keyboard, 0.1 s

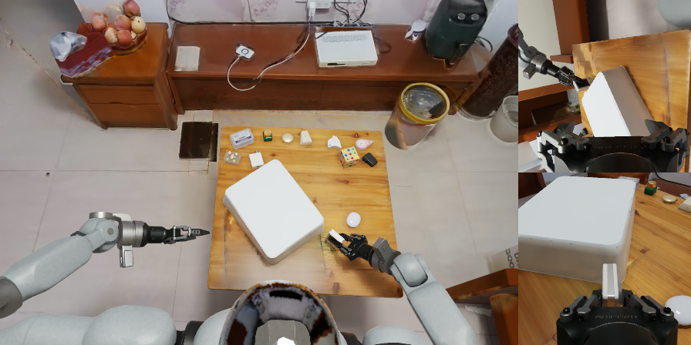R 274 1240 361, -55 65 52, 69 0 73, 26. L -162 1090 322, 85 51 13, -52 85 9, 102. Camera 1298, 1 90 44, 100 -1 0

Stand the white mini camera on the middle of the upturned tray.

R> a2 r12 w1 x25
